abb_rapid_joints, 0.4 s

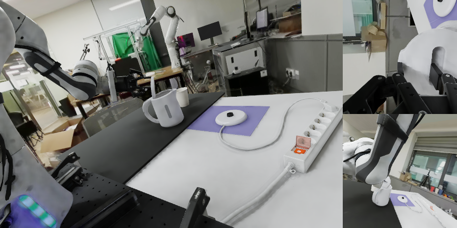R joints 74 52 -38 -104 -58 122 50, 614 215 246, 63 -74 -23, -15 18 -97, 42. Camera 5 -420 382, 69 64 -35, 57 -77 -28
MoveAbsJ [74.0,52.3,-38.2,-104.5,-57.7,121.8,49.6], vmax, fine, tool0;
g_MoveTo 41.8;

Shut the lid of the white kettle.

MoveAbsJ [74.1,52.2,-37.9,-104.9,-58.3,120.3,49.9], vmax, fine, tool0;
g_MoveTo 56.8;
